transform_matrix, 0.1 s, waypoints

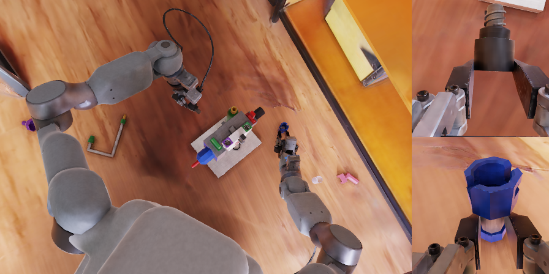R 565 -121 24, 77 39 -50, 46 -89 1, 21. L 449 240 176, -6 -25 -97, -98 19 1, 32. Camera 122 3 1427, 19 10 -98, 46 -89 0
right matrix: 0.441 0.458 0.772 0.565 0.235 -0.889 0.393 -0.121 0.866 0.008 -0.499 0.024; gripper: 0.021
left matrix: -0.186 -0.981 -0.060 0.449 -0.947 0.195 -0.255 0.240 0.261 0.010 -0.965 0.176; gripper: 0.032

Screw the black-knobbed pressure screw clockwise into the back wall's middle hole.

right matrix: 0.441 0.457 0.773 0.565 0.232 -0.890 0.393 -0.121 0.867 0.006 -0.498 0.024; gripper: 0.000
left matrix: -0.215 -0.941 -0.260 0.449 -0.910 0.290 -0.296 0.182 0.354 0.173 -0.919 0.206; gripper: 0.000
